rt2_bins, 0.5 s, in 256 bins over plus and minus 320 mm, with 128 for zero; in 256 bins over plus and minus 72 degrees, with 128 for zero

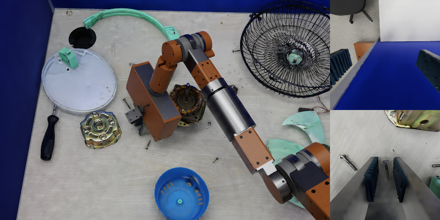R 459 88 15, -13 24 -96, 87 49 0, 19. L 260 461 443, 0 1 -100, 100 -2 0, 88. Camera 62 20 955, 43 1 -90, 3 -100 0

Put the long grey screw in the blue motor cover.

0 128 127 132 128 128 128 255 128 128 128 128 128 128 0
